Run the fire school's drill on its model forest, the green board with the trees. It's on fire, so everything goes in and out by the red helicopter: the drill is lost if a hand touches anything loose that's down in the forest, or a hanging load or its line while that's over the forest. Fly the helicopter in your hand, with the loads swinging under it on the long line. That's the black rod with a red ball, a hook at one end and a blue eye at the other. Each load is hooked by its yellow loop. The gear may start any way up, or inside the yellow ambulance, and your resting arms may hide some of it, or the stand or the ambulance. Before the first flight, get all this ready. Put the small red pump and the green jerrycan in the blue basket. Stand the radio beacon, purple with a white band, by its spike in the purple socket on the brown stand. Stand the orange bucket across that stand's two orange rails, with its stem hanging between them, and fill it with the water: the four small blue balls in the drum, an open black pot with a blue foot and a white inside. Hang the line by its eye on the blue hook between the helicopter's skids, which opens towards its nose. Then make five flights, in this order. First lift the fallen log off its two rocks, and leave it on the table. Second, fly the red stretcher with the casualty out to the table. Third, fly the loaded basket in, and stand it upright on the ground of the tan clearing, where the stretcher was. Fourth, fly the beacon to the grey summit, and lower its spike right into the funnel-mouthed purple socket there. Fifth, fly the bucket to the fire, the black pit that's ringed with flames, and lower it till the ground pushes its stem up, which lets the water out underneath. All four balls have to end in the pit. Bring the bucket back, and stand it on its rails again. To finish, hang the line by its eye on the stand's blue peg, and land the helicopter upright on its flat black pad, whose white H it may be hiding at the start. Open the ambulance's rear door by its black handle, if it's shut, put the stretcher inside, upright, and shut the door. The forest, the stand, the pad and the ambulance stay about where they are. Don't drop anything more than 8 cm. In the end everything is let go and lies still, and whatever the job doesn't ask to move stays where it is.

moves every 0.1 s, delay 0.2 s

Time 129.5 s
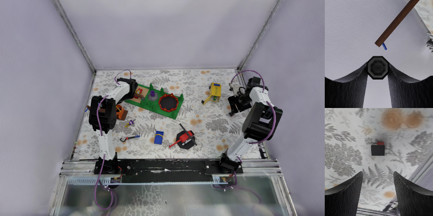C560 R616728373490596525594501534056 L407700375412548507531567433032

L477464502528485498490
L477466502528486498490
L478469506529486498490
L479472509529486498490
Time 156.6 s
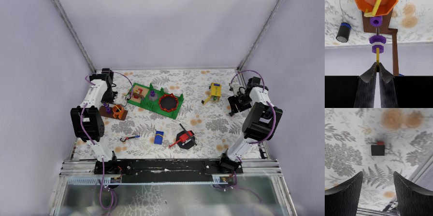C560 R616728373490596524594501534056 L410710381476597507482502402004

L493495502498503508497
L493496503498503507497
L495499504498504506497
L495501503498503505497
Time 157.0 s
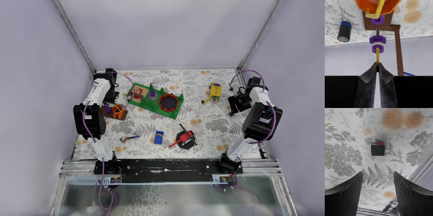C560 R616728373490596524594501534056 L409711382470595505480499402004

L495501502498503504497
L495500500498502504497
L496499498498502503497
L496498497498502503497
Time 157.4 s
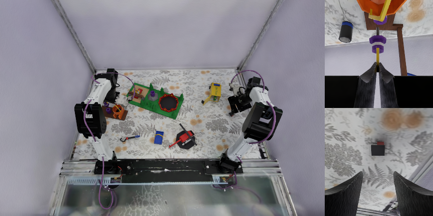C560 R616728373490596524594501534056 L409712383469595506479499402004

L496498496497502503497
L496498495497502503497
L496498495497502503497
L496498495497502503497
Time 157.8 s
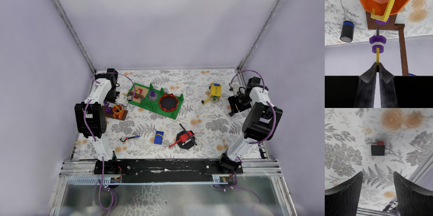C560 R616728373490596524594501534056 L409712384469595507479500402004

L496498495497502503497
L496498495497502503497
L496498494497502503497
L497499494497502503497
L498499494497501502497
L498499494497501501497
L498499495
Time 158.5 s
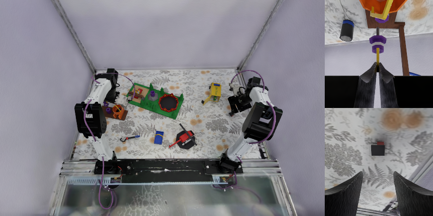C560 R616728373490596524594501534056 L409712384467594507478499403004

L498499495
L498499495
L498499495
L498499495
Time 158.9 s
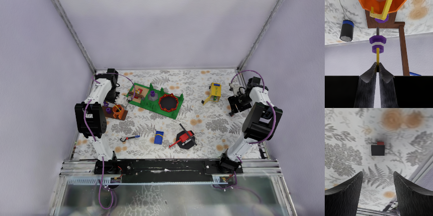C560 R616728373490596524594501534056 L409712384467594507477499403004

L498499495
L499499496
L499499497
L499499498
L499499499
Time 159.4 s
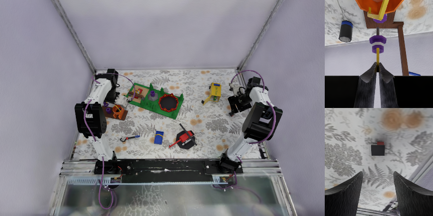C560 R616728373490596524594501534056 L409712383467594505477497403004

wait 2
L499501498
L500503498
L500506497500500499497
L500509496
L500509497
L501507500
L502505502503500498497
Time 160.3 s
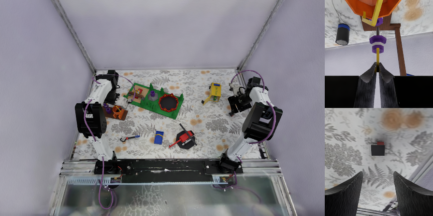C560 R616728373490596524594501534056 L409715381467594502477494403004

L502504503503500498497
L502501503503500498497
L502500503503500498497
L502500503503500498497
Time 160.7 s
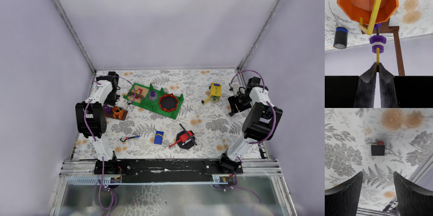C560 R616728373490596524594501534056 L409716381467594502477494403004

L502500503503500498497
L502500502503500498497
L502500502503500498497
L502500502503500498497
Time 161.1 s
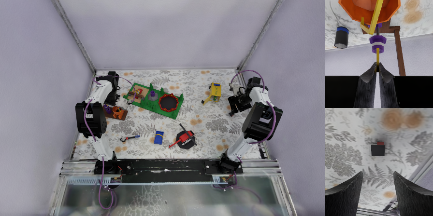C560 R616728373490596524594501534056 L409716382467594503476495403004

L502499502503500498497
L502498502503500498497
L502498502503500498497
L502498502503500498497
L502498502503500498497
L502498502503500498497
L502498502503500498497
L502498501502500498497
L502497501
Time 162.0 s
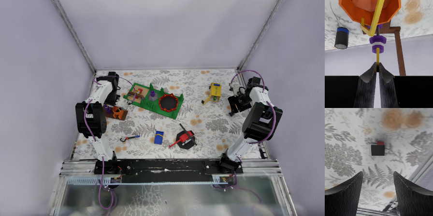C560 R616728373490596524594501534056 L409717382467594503476495403004

L501496501
L500496501
L500496501
L500496501
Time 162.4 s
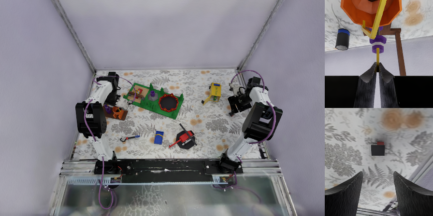C560 R616728373490596524594501534056 L409717382468595503476495403004

L500496501
L500496501
L500496501
L500496501
L500497501
L499498501
L499498501
L499498501
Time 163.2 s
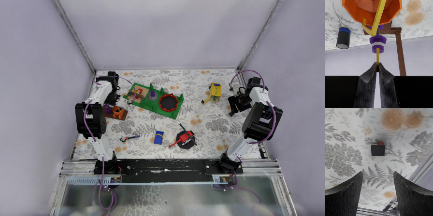C560 R616728373490596524594501534056 L409716382468595504476497403004

L499498501
L499498501
L499498501
L499498501
L499498501
L499498501
L499498501
L500498501
L500498501
L500498501
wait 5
L500503500
L500506501
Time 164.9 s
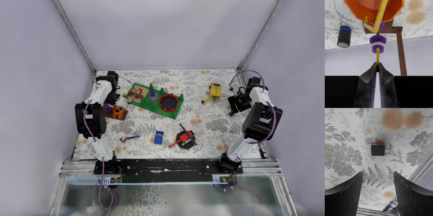C560 R616728373490596524594501534056 L409716383468595505476498403004

L500509501
L500512500
L500514500
L500517499
L500520498
L500522496
L500523496
L500524496
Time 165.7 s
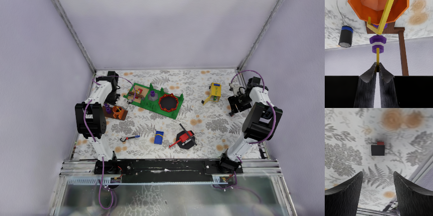C560 R616728373490596524594501534056 L409716383468595507476499403004

L500524496
L500523496
L500500500500500500497
hold
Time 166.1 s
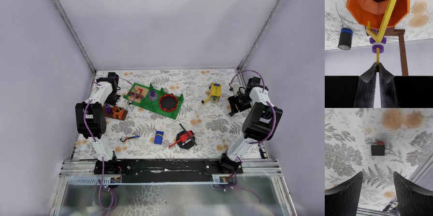C560 R616728373490596524594501534056 L409718383468595507476499403004

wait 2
L500500499
L500500498499500500497
L500499496498500500497
L499499495
L499499496
L500500497
L500500498
hold
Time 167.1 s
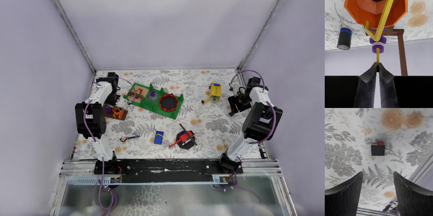C560 R616728373490596524594501534056 L409718383468595506476498403004

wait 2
L501500498
L501501498
L501502498
L501504497
L501505497
L501508496
L501511496
L501514496
L501516496
L501515497
L501516497
L501518496
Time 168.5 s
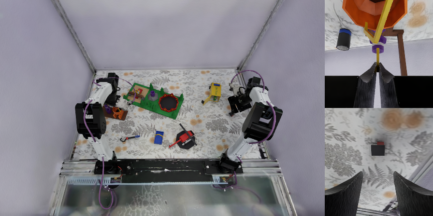C560 R616728373490596524594501534056 L408719383468594507476499403004

L501518496
L502518497
L503518497
L503517497
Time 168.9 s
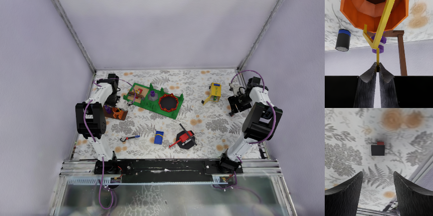C560 R616728373490596524594501534056 L408720383467594507476499403004

L503516497
L503515497
L503515497
L503513497
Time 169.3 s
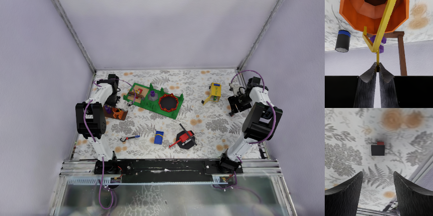C560 R616728373490596524594501534056 L408721382467594507476499403004

L503510498497500499497
L503507498497500499497
L502506498497500499497
L502505498
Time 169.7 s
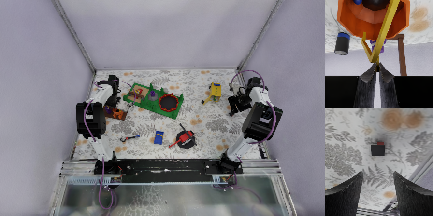C560 R616728373490596524594501534056 L408723382467594507476499403004

L502504498
L502504498
L502504498
L503504498
L503504498
L502504498
L502503498
L502503498
L502503498
L502503498
L502503498
L502503498
L501501498
L501500499
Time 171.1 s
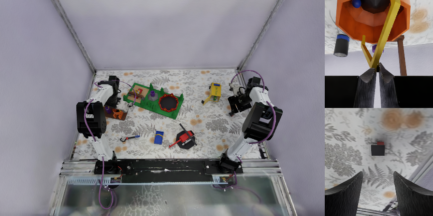C560 R616728373490596524594501534056 L408724382467594506476498403004

hold
L502500499
L502500499499499499516
L502500499499499499516
L501499499500499499514
L498496500
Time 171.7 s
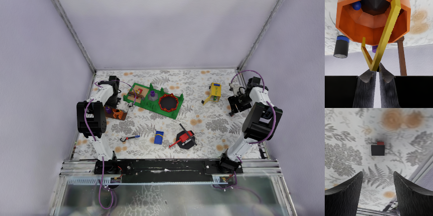C560 R616728373490596524594501534056 L409725382469595505476497403018

L497494501
L496494501
L496493501501499503500
L496493501501499503500
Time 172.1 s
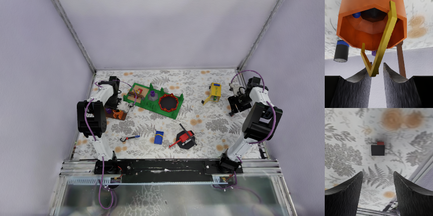C560 R616728373490596524594501534056 L409726382471595504476497403019

L496493501501499503500
L496493502502499503500
L496493502502499503500
L496494502502499502500
L496494502
L497494502
L498494502
L498493502502500502500
L497493502502500502500
L497493502502499502500
L497493502502500502500
L497493502502500503500
L497493502502500503500
L497494502502500502500
L497494502
L497494502
L497494502
L497494502
L497494502502499502500
L497494502
L497494502
L497493502502500502500
L498493502502500503500
L498494502
R500503500503500500500 L498494502
R500506500505500501500 L496494502
R499514500511499503500 L496494502
R499517501517499506500 L496494502
R501518505522499506500 L496494501
R502515513524499505500 L497494501
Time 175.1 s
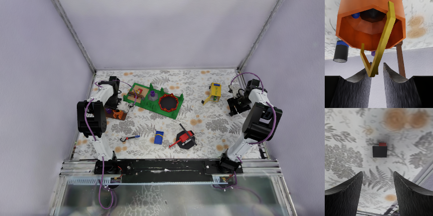C560 R615733370487595527594503533056 L409726381471595504476497403019

R502507518520498503500 L497494501
R500504521516497502500 L497494501
R500502521513497501500 L496494501
R499505516509498501500 L496494501
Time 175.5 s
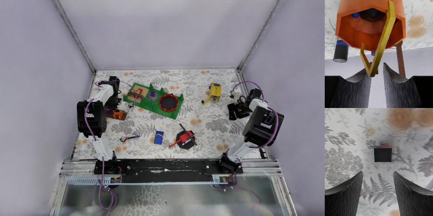C560 R615739370483590540595503533056 L409726381470595504476497403019

R498508511506498501500 L497494501
R497510509504499501500 L498495501
R496513508503499501500 L498495502
R495514506 L498495502
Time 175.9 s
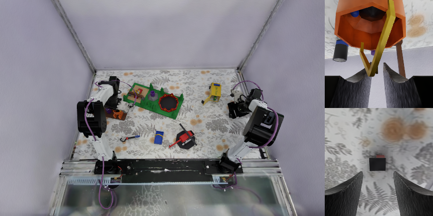C560 R616739374484587546594499533056 L409726381470595504476496403019

R495514505 L498495501
R495512505 L498495501
R494510504 L498495501
R494508503 L498495501
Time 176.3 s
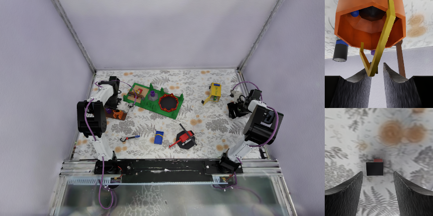C560 R616741375485587547594499533056 L409726381470595504476496403019

R494507502 L498495501
R494507502 L498495501
R494507501 L499495501
R494507501 L500496501
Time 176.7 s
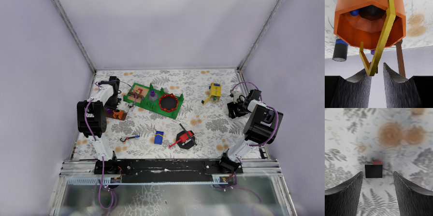C560 R616741376485586548594498534056 L409726381469595504477496403019

R494507501 L500496501
R493507501 L500496501
R494507501 L500496501
R494506501 L500496501
R494507500 L500496501
R494507501 L500496502
R493507500 L501497501
R494507501 L501497501
R494507501 L500497502
R493506501 L500497501
R494506501 L500497501
R494506501 L501497501
R494506500 L500497501
R494506501 L500497501
R494506501 L500497501
R494506501 L500497501
R494506501 L501497501
R494506501 L500497501
R494506500 L500497501
R495504500 L500498501
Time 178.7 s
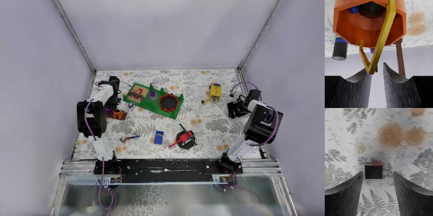C560 R616742376485586548594498534056 L408725381468595504477497403019

R497502500
hold
hold
hold
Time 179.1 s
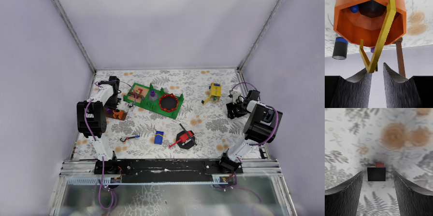C560 R615743376484586548594500533056 L408725382468595505477497403019

hold
hold
hold
hold
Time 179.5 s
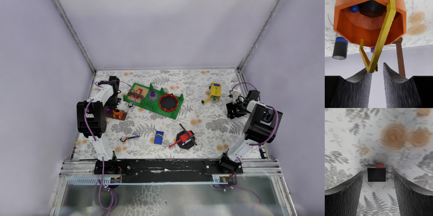C560 R615743376483586548594500533056 L408725382468595505477497403019

hold
hold
R500500500499500500460
R500500500499500500460
R500500500500500500460
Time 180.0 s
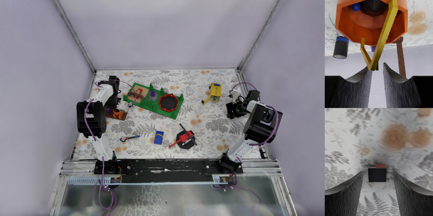C560 R615743376483586548594500534044 L408724382468595505477497403019

R501499500500500500474
R501499500500500500474
R501499500500500500474
hold
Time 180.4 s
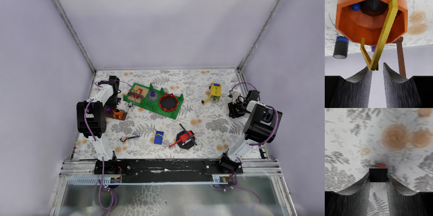C560 R614743376483586548594500534027 L408724382468595505477498403019

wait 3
R501496500 L501497500
R501493500 L502493499
R501483500 L505483499
R500474500 L507475498
R492463497500501500490 L510468495500498498500
R486452497501502499490 L511467492500497497500
R476448495502504498490 L509474487500493495508
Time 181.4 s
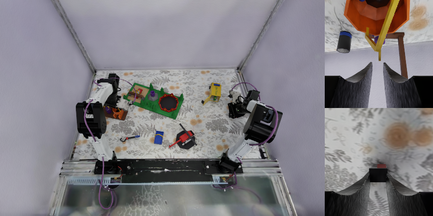C560 R614743375481587546594502534027 L409719383468595507477499403019

R470451493502505498490 L509483485500491493508
R470458489501507498490 L508491484500490492506
R470466485499508498490 L508495486502489490510
R470472481497510498490 L507496487504487489509
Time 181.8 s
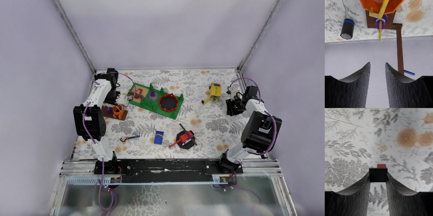C560 R604728374481585549594502534028 L411708381471595509483504402026

R468476478496510498490 L507495489505486488506
R478484480496509498490 L505499491504489490500
R480485479496510498490 L503500491503488490509
R479485479496511498490 L504501491503487489509
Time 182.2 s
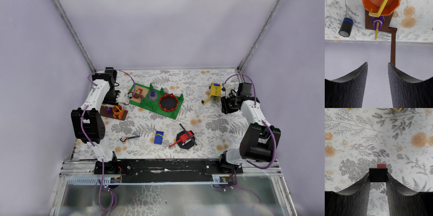C560 R593720372482584551595502531028 L413706378477597511492510401035

R473482478496511497490 L504501489504486488506
R478484482497509497490 L504502491503488490500
R480485482498510497490 L504501490504488490509
R479486483498511497490 L505503490503488489509
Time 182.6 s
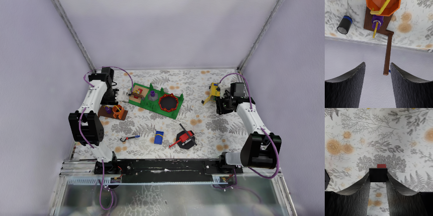C560 R581715366483586549596503528028 L414703376483597515505516401043

R472484483499512496490 L505504489504486487506
R479485487501509497490 L504507490502489489500
R480486489502511497490 L504509490502488489509
R480487490502512496490 L505509491502488489508
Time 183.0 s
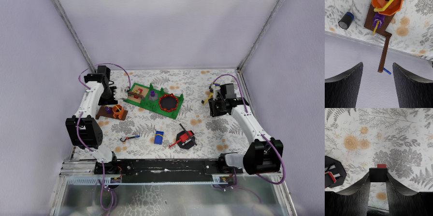C560 R570713361484587546597504525028 L415699374489597521516522404052

R473488488502513496490 L505509490503486487506
R478489491503510497490 L505508493503489489500
R481488494504512497490 L505507494504489489509
R479487495505513497490 L506507496504488488509
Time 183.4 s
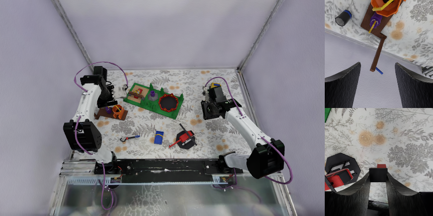C560 R561713356486589544598504522028 L415698371493597523527524407060

R472486493505513496490 L506507495505487487506
R476486497505511497490 L505508497504489489500
R478488499505513497490 L506507497505489489509
R478489499505514497490 L506507498505488488509
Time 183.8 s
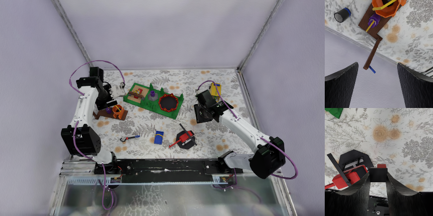C560 R549712350489589544598504518028 L416696368498596528540527412068

R471489496505513496490 L506506497505487487506
R476488498505510497490 L505507500504489488500
R478489499506512497490 L505506500505489488507
R478490499506513497490 L506507500505488487508
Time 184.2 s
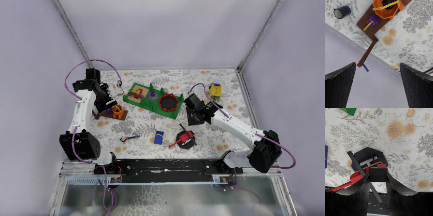C560 R539712346492590543599503513028 L417694366502594534551528419077

R470491497506513497490 L506506498506487487506
R476491498506510497490 L506506501505490489500
R477493499506511497490 L506505501506490488500
R477493499507512497490 L506506502506489487500
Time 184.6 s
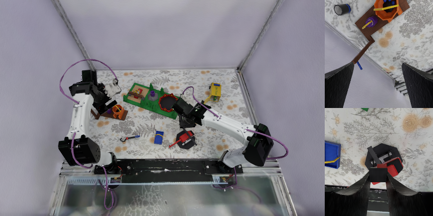C560 R528713342495590543600503507028 L417692363505592539561528426084

R469494498507511497490 L505506500506487486500
R476494499507509497490 L505506503505490489500
R477495499507509497490 L506504503506490488505
R477495500507510497490 L506505504506489488505
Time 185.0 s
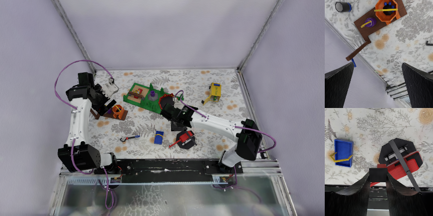C560 R517715338498591542600502502028 L418691361507589545571527435084

R468495499508510498490 L505505502506487486500
R476496500507508497490 L505505504506490489500
R477498499507509497490 L505503504507489488500
R477498500507509497490 L505503504507488487500
